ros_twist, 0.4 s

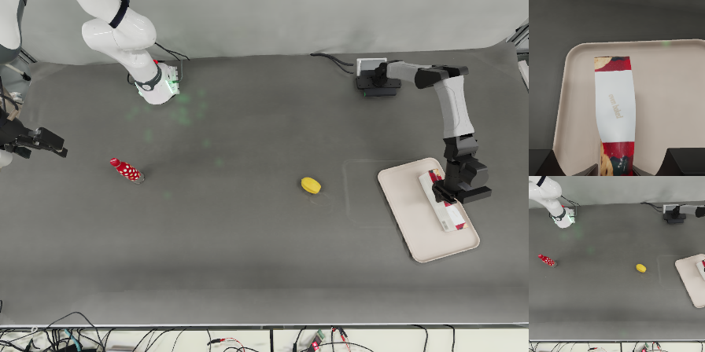R 571 138 60, 60 21 -77, 25 -97 -7, 31. Camera 822 -499 1064, -34 -3 -94, 1 100 -4

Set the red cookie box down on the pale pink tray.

twist: {linear: {x: 0.000, y: 0.002, z: 0.000}, angular: {x: 0.01, y: 0.01, z: 0.00}}
gripper: {position: 0.074}
